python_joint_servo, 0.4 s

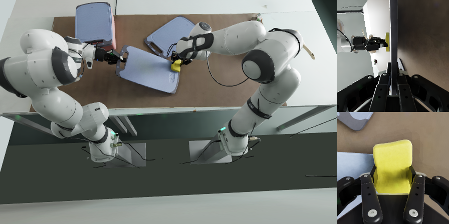R joints 32 5 1 -137 35 153 14, 436 -72 41, 5 37 -93, -15 -92 -37, 51. L joints 19 -8 -13 -147 -69 100 -126, 404 252 139, 0 -92 -40, 6 39 -92, 9. Camera -289 23 1041, 36 -2 -93, -4 -100 1
right.servo_j([0.567, 0.089, 0.023, -2.392, 0.619, 2.668, 0.242])
right.gripper.move(0.051)
left.servo_j([0.327, -0.136, -0.230, -2.565, -1.201, 1.744, -2.200])
left.gripper.move(0.009)

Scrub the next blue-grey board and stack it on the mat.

right.servo_j([0.575, 0.077, 0.012, -2.402, 0.619, 2.668, 0.242])
right.gripper.move(0.011)
left.servo_j([0.326, -0.123, -0.233, -2.555, -1.202, 1.745, -2.199])
left.gripper.move(0.000)
